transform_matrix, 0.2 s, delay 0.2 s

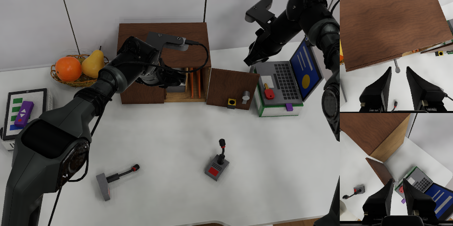R 479 -272 190, 29 22 -93, 61 -79 0, 24. L 463 -13 160, 43 -18 -88, -39 -92 0, 35. Camera -125 36 869, 56 -8 -83, -14 -99 0
right matrix: 0.737 0.613 0.285 0.479 0.571 -0.790 0.225 -0.272 0.363 -0.003 -0.932 0.190; gripper: 0.024
left matrix: 0.816 -0.387 0.429 0.463 -0.341 -0.922 -0.183 -0.013 0.466 0.003 -0.885 0.160; gripper: 0.035

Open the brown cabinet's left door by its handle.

right matrix: 0.732 0.628 0.263 0.472 0.591 -0.778 0.213 -0.273 0.339 0.000 -0.941 0.193
left matrix: 0.816 -0.378 0.437 0.468 -0.330 -0.926 -0.185 -0.011 0.475 0.007 -0.880 0.158; gripper: 0.034
